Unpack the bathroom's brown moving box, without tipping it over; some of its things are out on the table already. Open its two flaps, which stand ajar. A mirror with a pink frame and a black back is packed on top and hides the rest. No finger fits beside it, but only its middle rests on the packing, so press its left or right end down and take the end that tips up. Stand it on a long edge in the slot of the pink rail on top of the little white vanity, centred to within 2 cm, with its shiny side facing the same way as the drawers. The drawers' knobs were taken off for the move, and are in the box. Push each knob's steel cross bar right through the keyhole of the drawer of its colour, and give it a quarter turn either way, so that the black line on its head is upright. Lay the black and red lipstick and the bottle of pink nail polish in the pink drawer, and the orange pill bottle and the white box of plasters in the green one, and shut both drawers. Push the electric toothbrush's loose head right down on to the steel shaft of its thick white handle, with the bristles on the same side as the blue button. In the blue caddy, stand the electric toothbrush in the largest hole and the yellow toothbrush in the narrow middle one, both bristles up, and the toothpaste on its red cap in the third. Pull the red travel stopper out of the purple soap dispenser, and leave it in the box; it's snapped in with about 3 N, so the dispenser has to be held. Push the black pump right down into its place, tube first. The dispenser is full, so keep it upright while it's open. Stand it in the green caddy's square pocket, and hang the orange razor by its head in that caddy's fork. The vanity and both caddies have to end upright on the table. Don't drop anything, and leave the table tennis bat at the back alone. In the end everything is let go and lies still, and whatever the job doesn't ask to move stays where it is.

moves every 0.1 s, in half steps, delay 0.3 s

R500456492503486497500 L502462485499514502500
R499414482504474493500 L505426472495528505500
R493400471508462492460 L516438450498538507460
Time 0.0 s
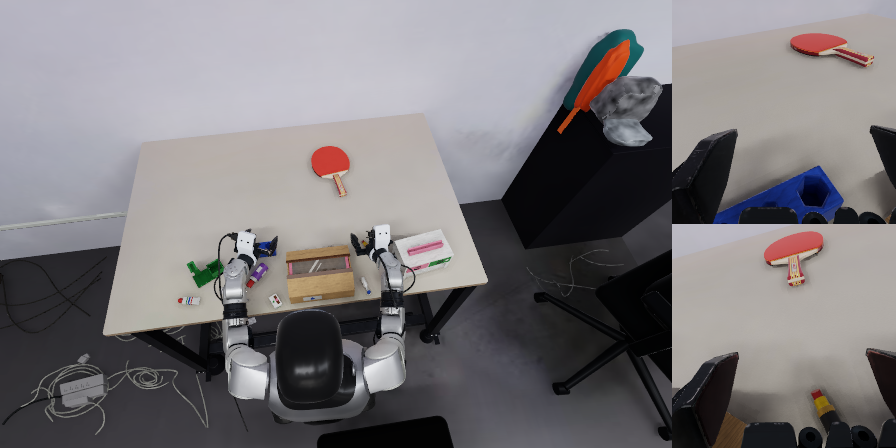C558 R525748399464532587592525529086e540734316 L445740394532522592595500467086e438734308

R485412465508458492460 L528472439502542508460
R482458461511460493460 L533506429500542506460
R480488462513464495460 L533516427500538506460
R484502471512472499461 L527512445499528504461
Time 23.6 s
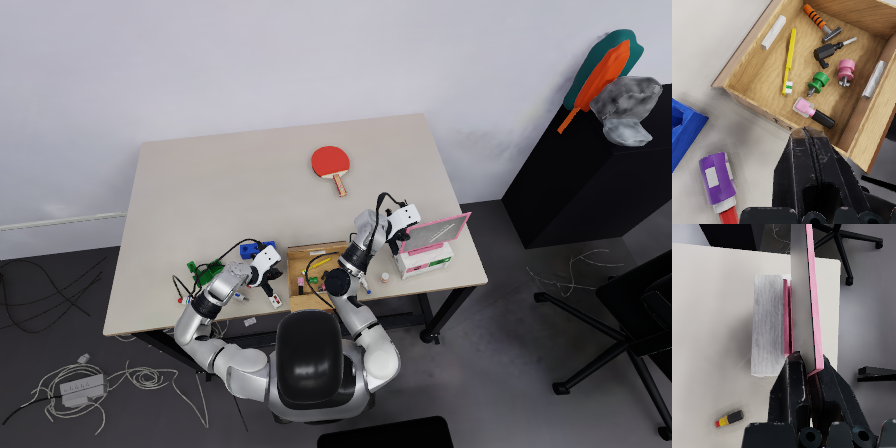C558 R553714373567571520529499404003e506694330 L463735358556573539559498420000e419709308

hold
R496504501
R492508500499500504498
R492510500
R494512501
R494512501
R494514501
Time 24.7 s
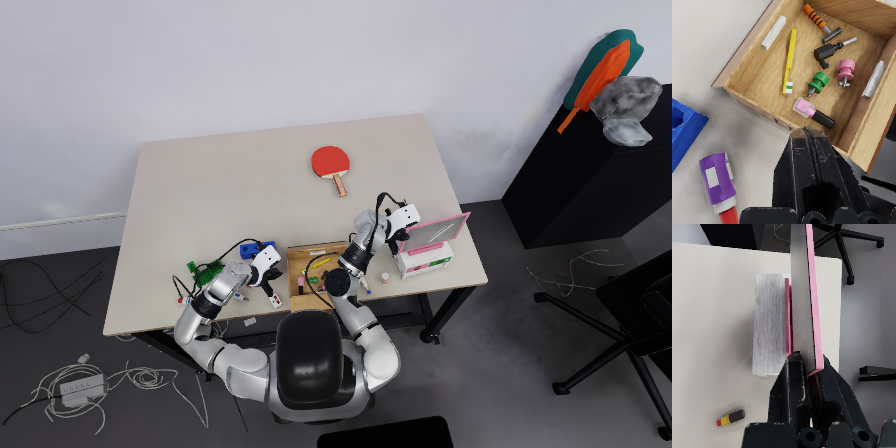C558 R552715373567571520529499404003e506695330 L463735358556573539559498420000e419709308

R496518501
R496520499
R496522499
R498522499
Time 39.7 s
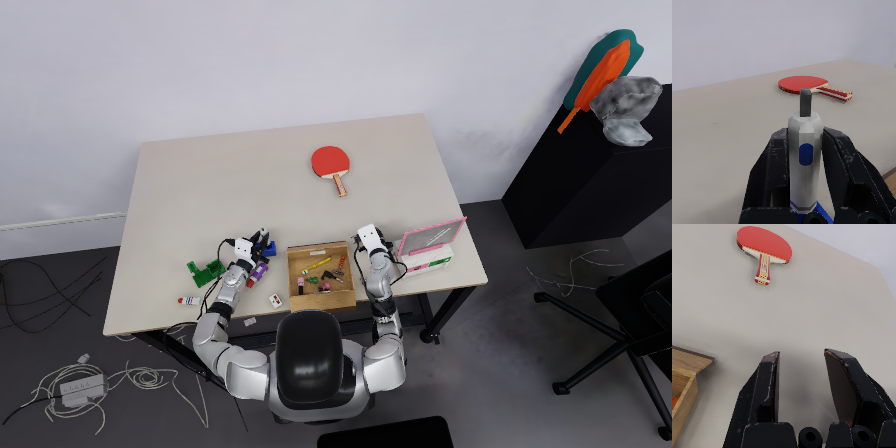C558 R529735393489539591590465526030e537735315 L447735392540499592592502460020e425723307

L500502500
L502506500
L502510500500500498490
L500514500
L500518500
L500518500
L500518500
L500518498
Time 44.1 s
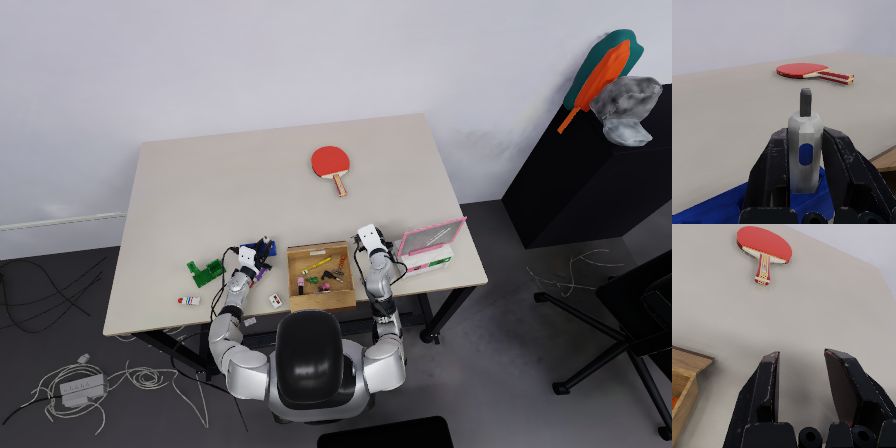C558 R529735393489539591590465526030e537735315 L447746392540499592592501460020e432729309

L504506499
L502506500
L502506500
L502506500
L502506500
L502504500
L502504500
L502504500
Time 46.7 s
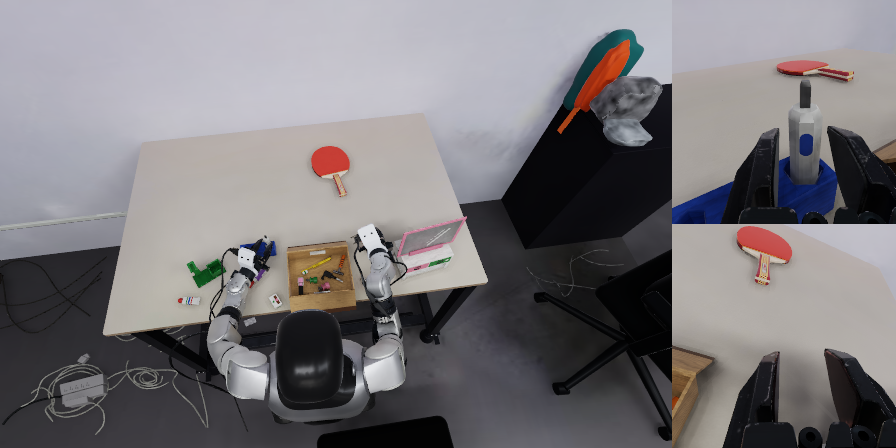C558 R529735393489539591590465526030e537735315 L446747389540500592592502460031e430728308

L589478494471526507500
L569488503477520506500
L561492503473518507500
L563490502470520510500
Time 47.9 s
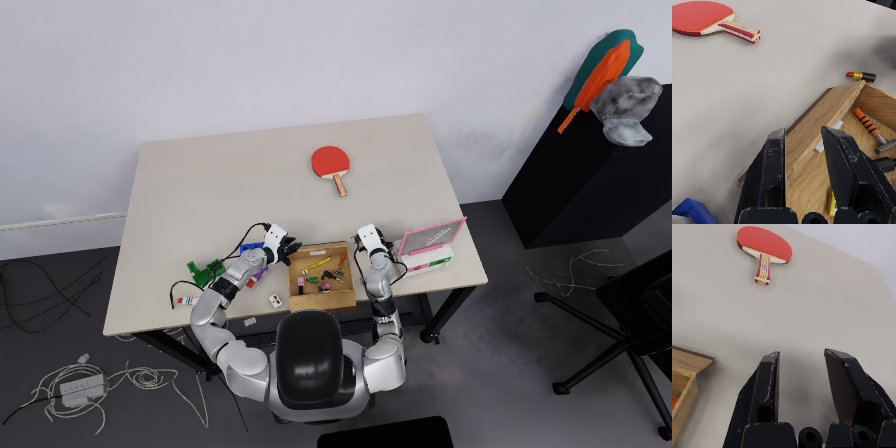C558 R529735393489539591590465526030e537735315 L475737384566548558570489430023e427709318

L507540478479520530500
L504540476484520535500
L500540477490520534500
L499534482495518530500
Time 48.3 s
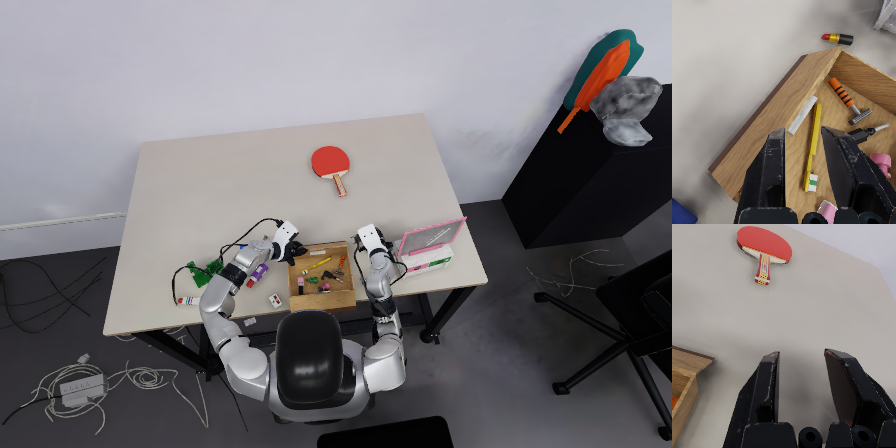C558 R529735393489539591590465526030e537735315 L479742380565566539562484423023e433704324

L497526486498514525500
L499512494500508516500
L501508496501508512500
L503506495501508512500
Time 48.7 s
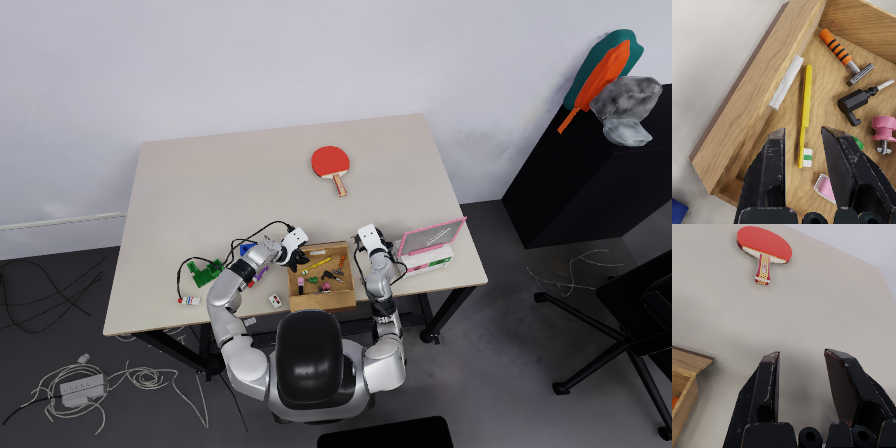C558 R529735393489539591590465526030e537735315 L479749376555578528555491417023e436703326

L503506495503508512500
L501506498503508512500
L501506498503508512500
L501508498503508512500
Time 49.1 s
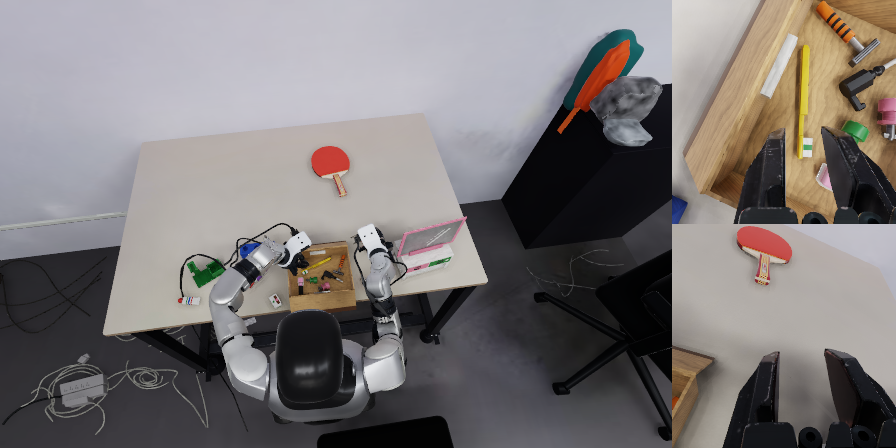C558 R529735393489539591590465526030e537735315 L479752374551582525551494414023e438703327

L502502500502506510500
L501498504503502505500
L501494506
L501492506
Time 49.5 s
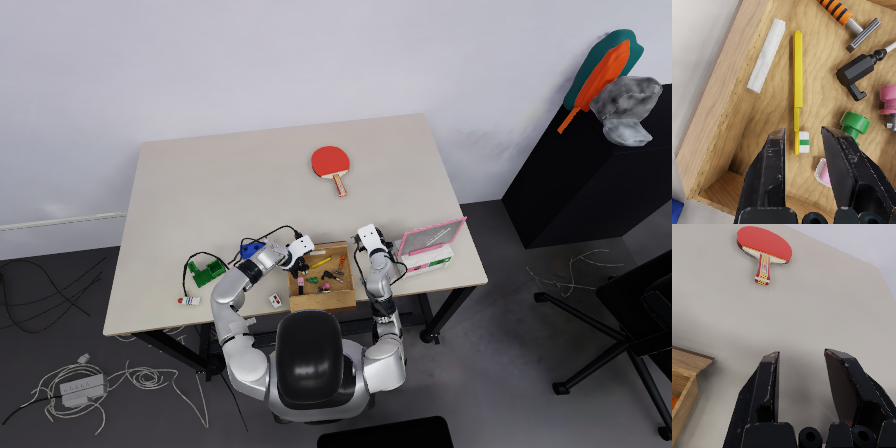C558 R529735393489539591590465526030e537735315 L479754373547585523548497412023e439703327

L500492506
L501492506
L501492506
L500494506
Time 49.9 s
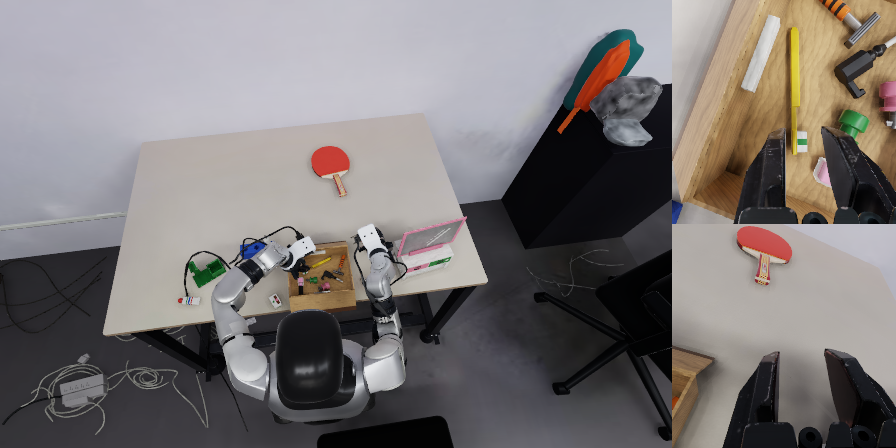C558 R529735393489539591590465526030e537735315 L479754373546586522547497412023e439703327

L499496504
hold
hold
hold
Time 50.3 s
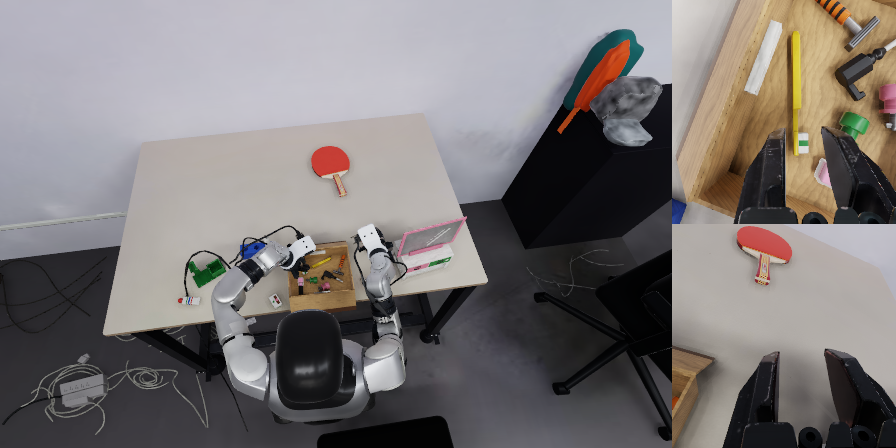C558 R529735393489539591590465526030e537735315 L479754373546586523547498412023e439702327

hold
L507516504
L515528509498502500500
L517534508
L506536507
L503532503
L503526503
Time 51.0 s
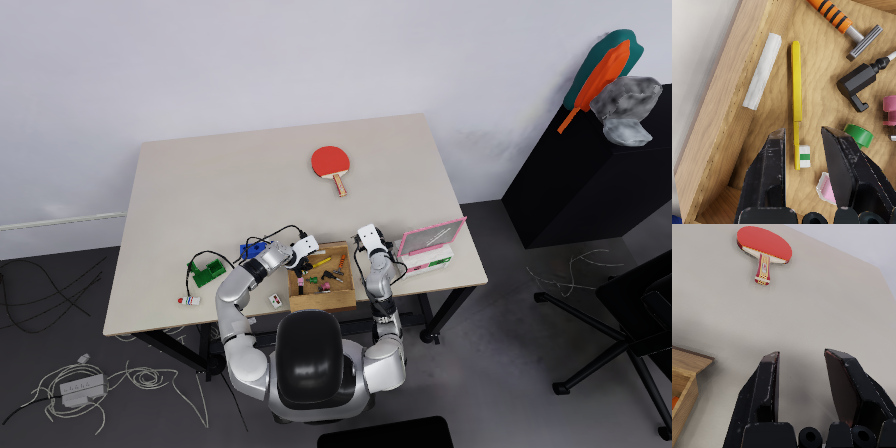C558 R529735393489539591590465526030e537735315 L482756375547585523546499411023e442704328

L502522501498502500500
L500518500
L500520500
L501522498
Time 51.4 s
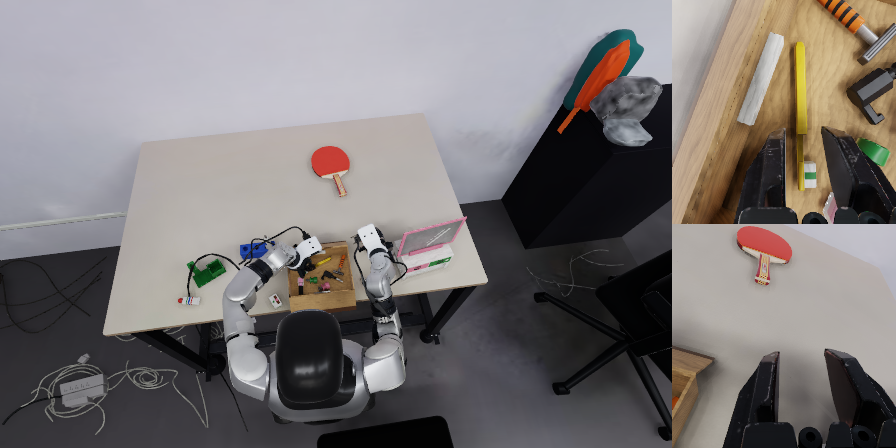C558 R529735393489539591590465526030e537735315 L484759376547585523546499411023e445706329

L501522498
L498516499499500502493
L497512497499500502493
L497510495
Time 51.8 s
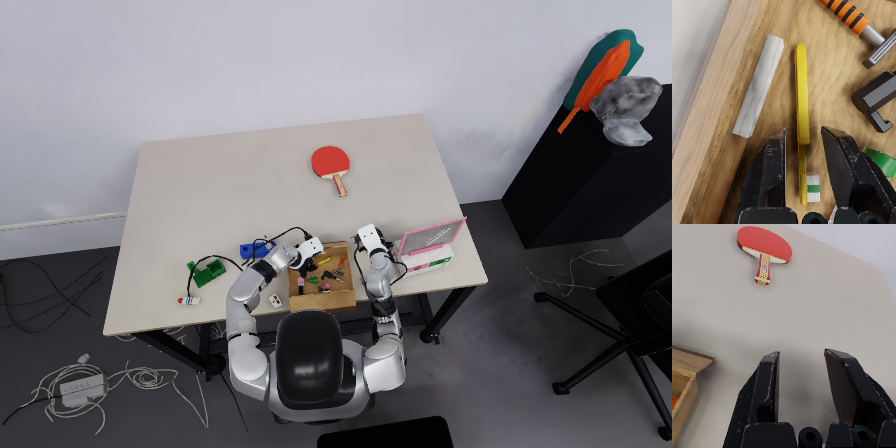C558 R529735393489539591590465526030e537735315 L485761377547585523546498411023e447707329

L497508495
L497510495
L497510495
L497508495498500500483
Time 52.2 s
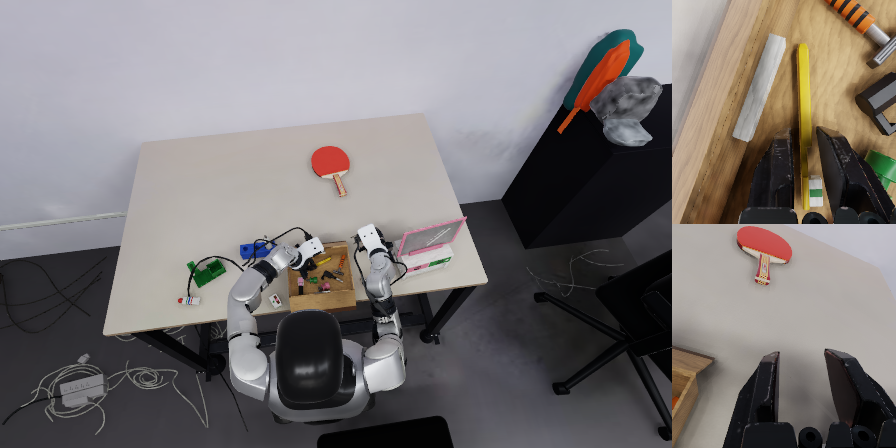C558 R529735393489539591590465526030e537735315 L485762377547585523546499411017e447708329

L499504496498500500483
L500502498500500500494
L500502498500500500494
L500502498498500500494
hold
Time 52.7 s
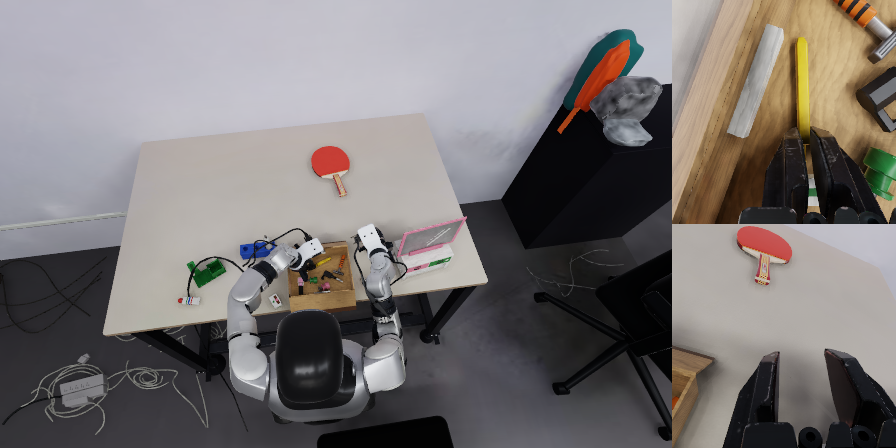C558 R529735393489539591590465526030e537735315 L484763376547586522546498411007e447708329

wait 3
L500456500
L500410500
L495396497505510505494
L490410492509518510494
L477442491511524520494
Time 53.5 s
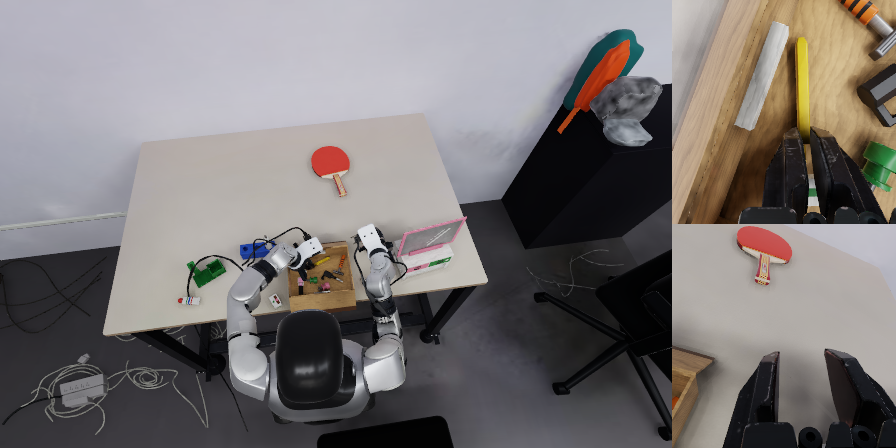C558 R529735393489539591590465526030e537735315 L483757377544587523547499412007e446704329

L468464496513528528494
L464476497516530529494
L461476502518530528494
L463474501518532528494
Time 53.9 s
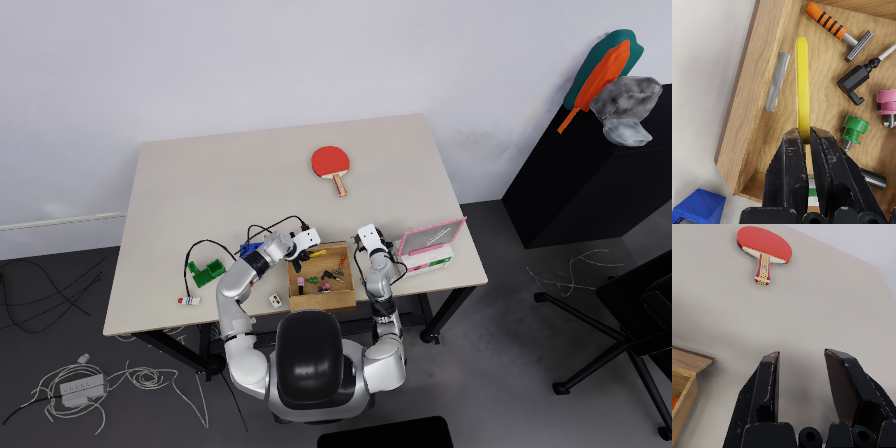C558 R529735393489539591590465526030e537735315 L479745376538590522535507407007e443695329

L463474501518532528494
L463474501518532528494
L463474501518530528494
L466474503518532530494
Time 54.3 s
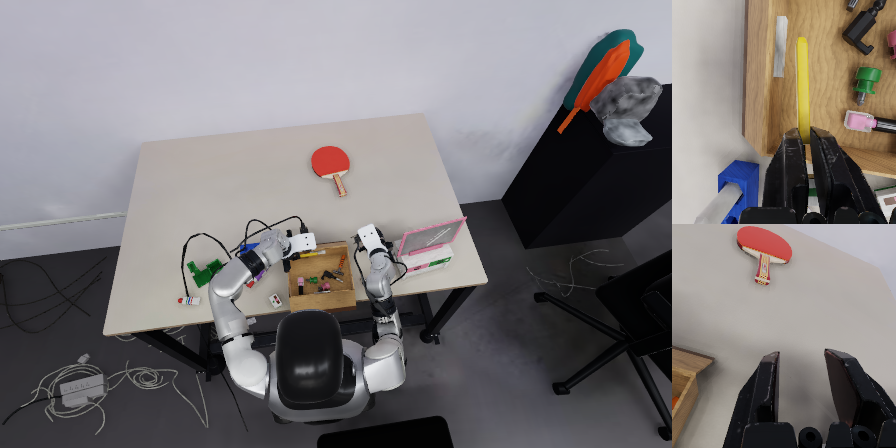C558 R529735393489539591590465526030e537735315 L472742375526594523515520403007e440690327

L466476503518532530494
L468478504518532528494
L469478506518530528494
L471478507518532528494
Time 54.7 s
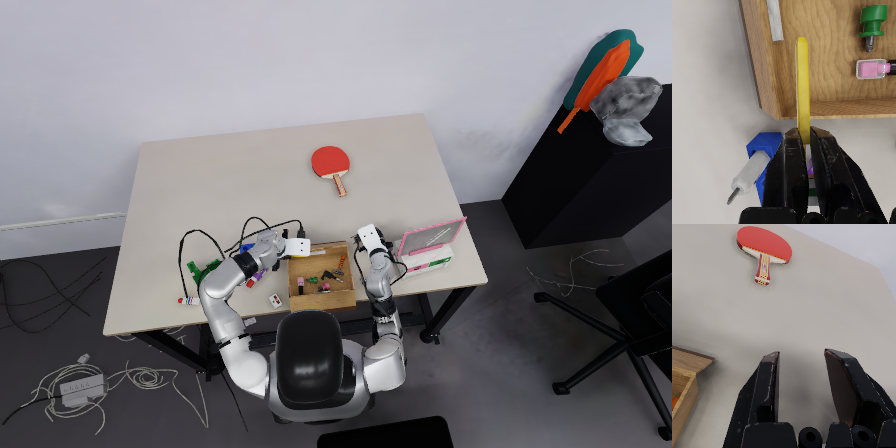C558 R529735393489539591590465526030e537735315 L466739375514595528497528404007e437686326

L471480509518532530494
L471482509518532528494
L472482511520530528494
L472482513520530528494
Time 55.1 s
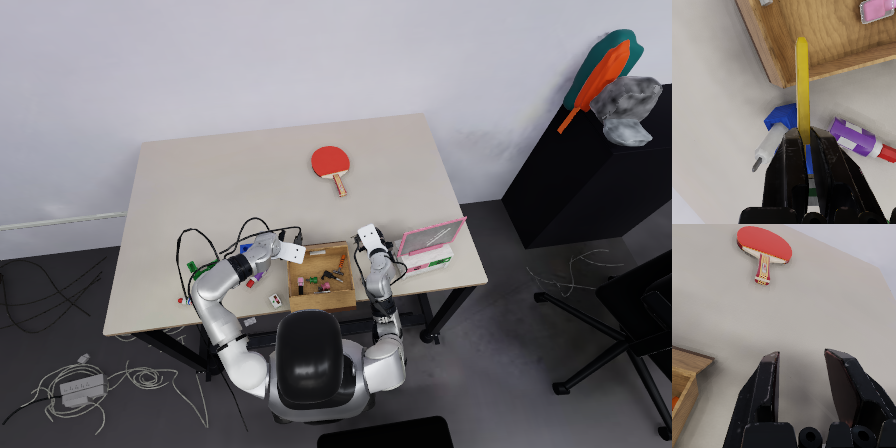C558 R529735393489539591590465526030e537735315 L459736375502593535471534411007e434683323

L475482517520532530494
L478484518520532530494
L478484518520532530494
L478484518520532528494
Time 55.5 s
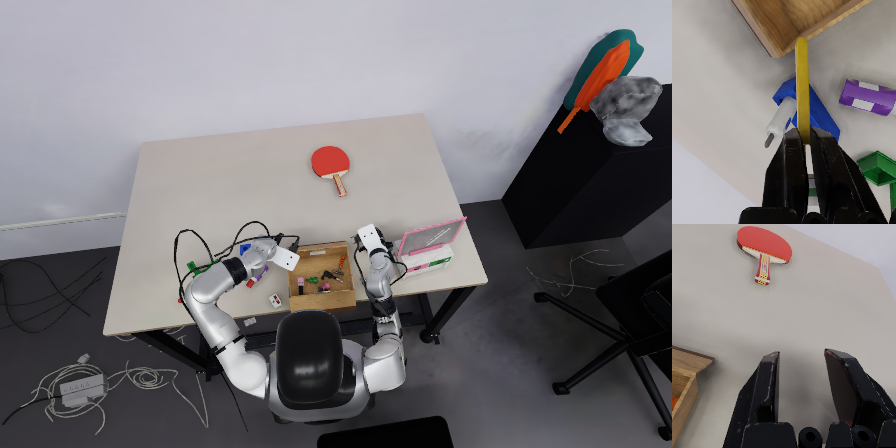C558 R529735393489539591590465526030e537735315 L455734376494590543453535419007e432681321

L478484520520532528494e485504489
L481488521520532528494e488506493
L484488525520532530494
L486490524520532530494
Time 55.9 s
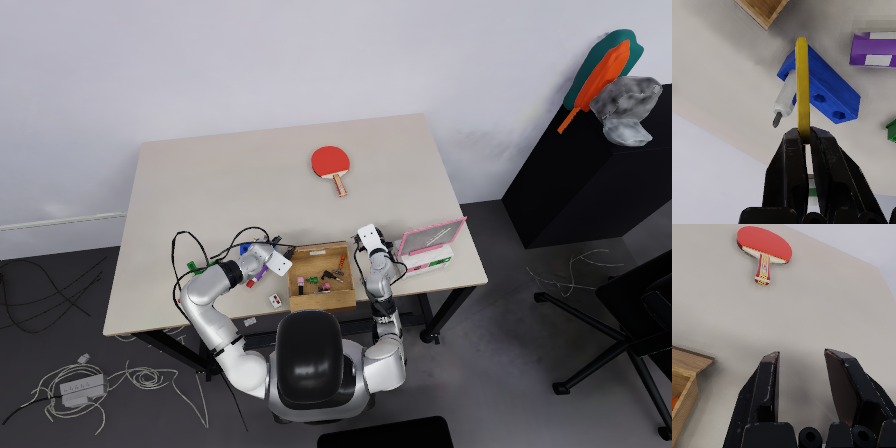C558 R529735393489539591590465526030e537735315 L449733379486582555431532435007e430680319

L483492523520530528494
L483492523520530528494
L483492523518530528494
L483494523518530530494
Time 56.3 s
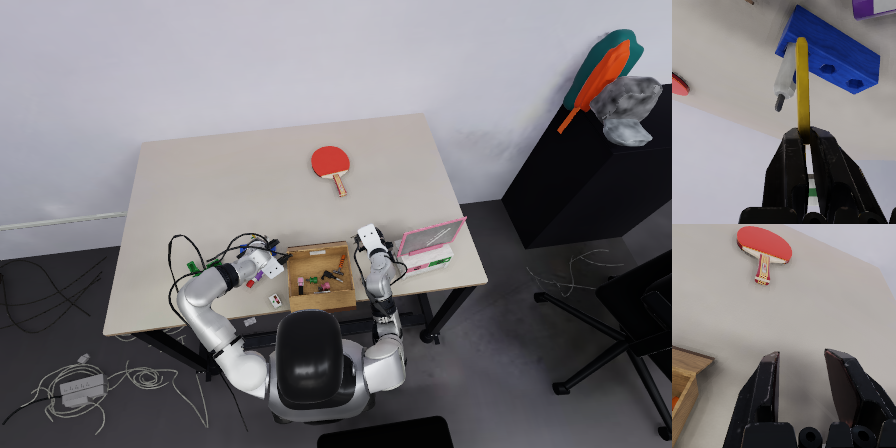C558 R529735393489539591590465526030e537735315 L446732382484573566416524452007e429681318

L479496524518530530494
L477494524520530530494
L477494524520528530494
L484502519514520523494
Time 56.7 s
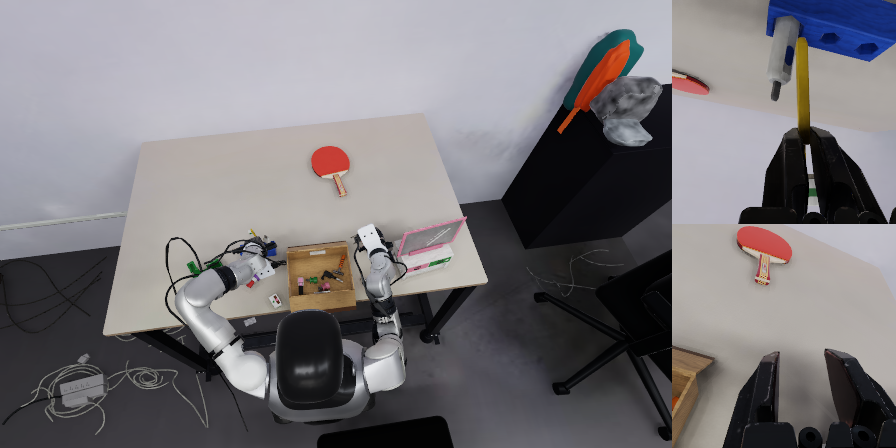C558 R529735393489539591590465526030e537735315 L444732385485565575406514468007e428681318

L489508515510514514494
L494510510508510508494e492522500
L494508510508506506494e491522498
L497502511508506506494
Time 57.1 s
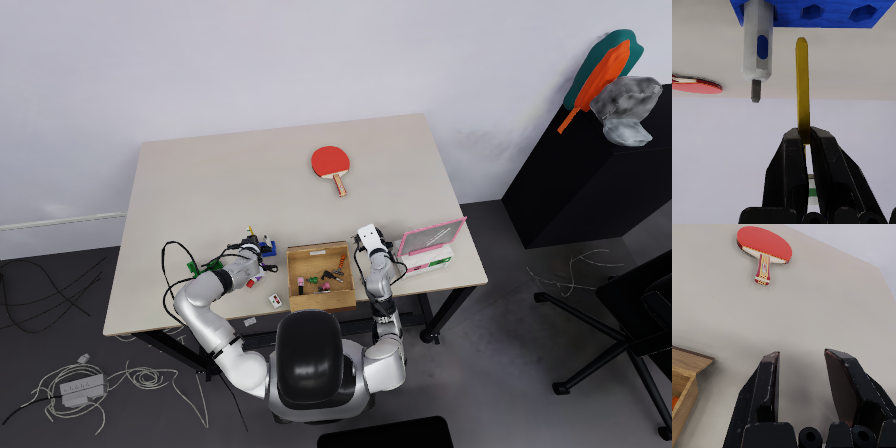C558 R529735393489539591590465526030e537735315 L441733387487556582401502484007e427683318

L497498513508506506494
L499498511507506504494
L500498508505504503494
L498496507
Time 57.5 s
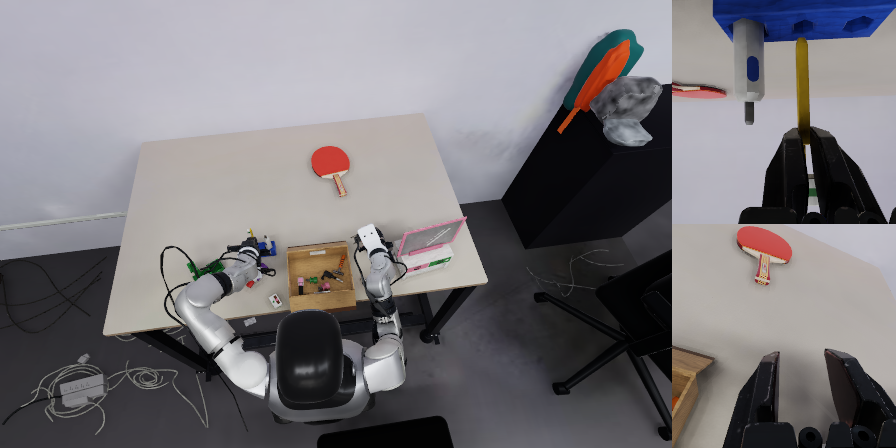C558 R529735393489539591590465526030e537735315 L440737388489554584401497488007e426687318

L499494504
L499494502
L499496502
L499496502
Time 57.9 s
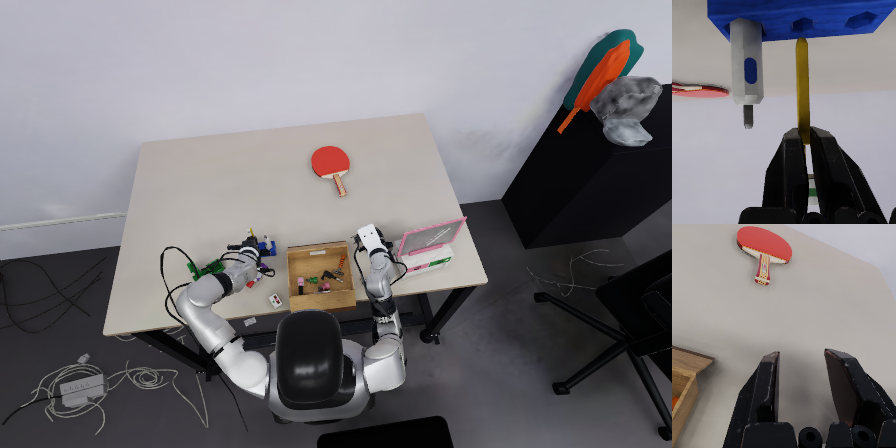C558 R529735393489539591590465526030e537735315 L440737389489552585401497490007e427687318

L499496502
L499496502
hold
hold
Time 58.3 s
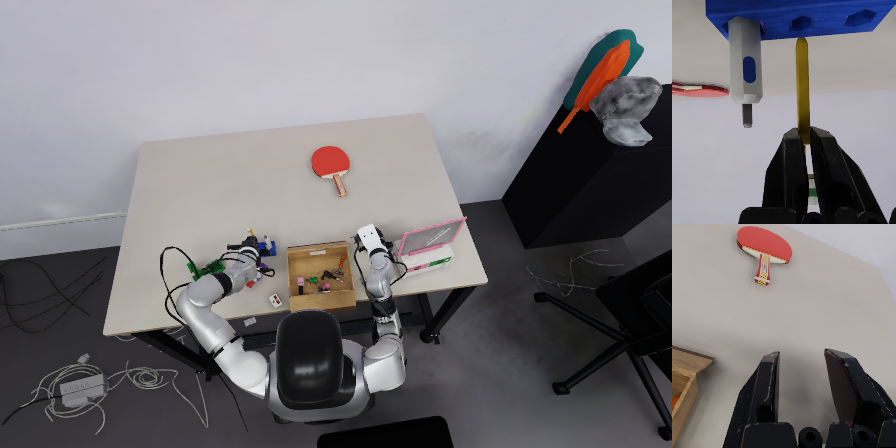C558 R529735393489539591590465526030e537735315 L440737389489552585401496490007e427687318

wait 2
L500506500500498498494
L498510500500494498494
L499512502501492496494
L499510502501492496494
